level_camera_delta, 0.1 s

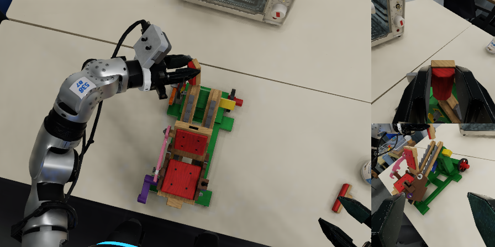R 240 585 9, -68 24 70, 71 45 54, 61. L 12 608 273, 90 33 27, 37 -26 -89, 23. Camera 808, 0 97 26, 100 0 0

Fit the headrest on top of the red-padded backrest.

R500500500500500500499 L530479472492510480477
